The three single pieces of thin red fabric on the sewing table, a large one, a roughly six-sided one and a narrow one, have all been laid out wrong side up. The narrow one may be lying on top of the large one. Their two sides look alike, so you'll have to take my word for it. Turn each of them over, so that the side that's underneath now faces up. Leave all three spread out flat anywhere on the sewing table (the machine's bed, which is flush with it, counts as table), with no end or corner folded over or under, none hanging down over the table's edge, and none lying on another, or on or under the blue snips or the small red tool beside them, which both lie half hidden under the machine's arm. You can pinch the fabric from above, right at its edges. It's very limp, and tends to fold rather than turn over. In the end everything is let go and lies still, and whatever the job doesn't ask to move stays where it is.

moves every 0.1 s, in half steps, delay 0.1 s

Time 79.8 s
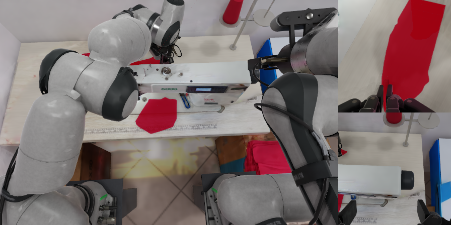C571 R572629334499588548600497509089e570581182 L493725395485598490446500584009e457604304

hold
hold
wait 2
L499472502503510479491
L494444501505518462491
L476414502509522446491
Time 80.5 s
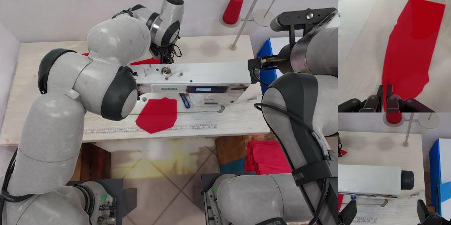C571 R572629334499588548600497509089e570581182 L493724394488599489449503586009e455602304

L452392500512520443491
L432380493516520442491
L426378484517520446491
L420386479518518450491
L418394478519514454491
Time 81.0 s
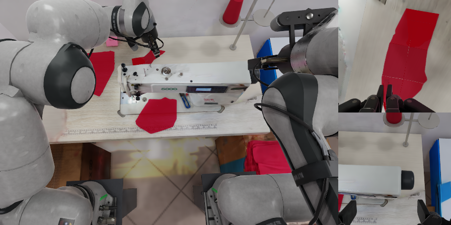C571 R572629334499588548600497509089e570581182 L487709396521598492463516591009e438588301

L411408482517508463491
L401418486513502472491
L396426488511500479491
L396428488508500482491
L398450487507498486491
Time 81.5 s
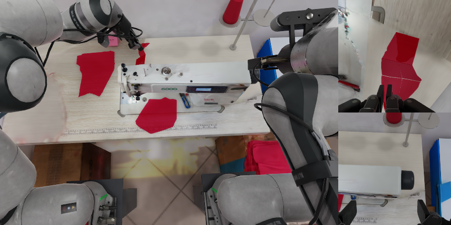C571 R572629334499588548600497509089e570581182 L469691394546589496473518595009e421576292

L398470489506498490491
L402498490505498495491
L405514493
L406524495
L404528498
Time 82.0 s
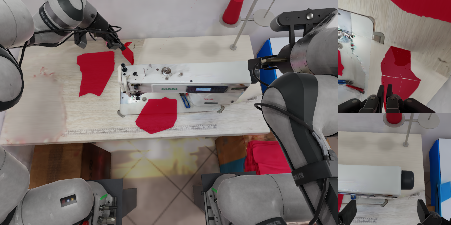C571 R572629334499588548600497509089e570581182 L450688391551586497475519595009e414573288

L431520503
L457512509
L480504511
L493500512
L493498514
